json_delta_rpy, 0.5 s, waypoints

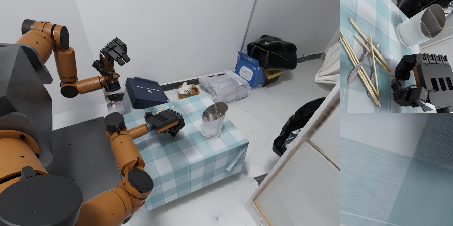R 502 -74 11, 11 -11 -99, -91 40 -14, 18, tips -96 -82 141, -84 -97 142, -59 -112 140, -37 -90 43, -19 -109 35. L 340 167 306, 29 -82 -50, 59 -26 77, 84, tips -95 67 155, -127 154 152, -103 174 151, -37 90 43, -19 109 35. Camera 223 -673 794, 30 65 -70, 91 -42 0

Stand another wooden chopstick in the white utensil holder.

{"right": {"position": {"x": 1.5, "y": 3.9, "z": -0.7}, "rotation": {"roll": 0.0, "pitch": 0.0, "yaw": 0.1}, "thumb": {"thumb_x": -0.1, "thumb_y": -0.7, "thumb_z": -0.9}, "index": {"index_x": -0.3, "index_y": -0.5, "index_z": 0.3}, "ring": {"ring_x": -0.1, "ring_y": -0.2, "ring_z": 0.0}, "little": {"little_x": -0.3, "little_y": -0.2, "little_z": -0.4}}, "left": {"position": {"x": -0.1, "y": -0.1, "z": 0.0}, "rotation": {"roll": 0.0, "pitch": -0.1, "yaw": 0.0}, "thumb": {"thumb_x": 0.5, "thumb_y": 0.4, "thumb_z": -0.4}, "index": {"index_x": -0.1, "index_y": 0.1, "index_z": 0.0}, "middle": {"middle_x": -0.5, "middle_y": 0.6, "middle_z": -0.2}, "ring": {"ring_x": 0.1, "ring_y": 0.0, "ring_z": 0.2}}}
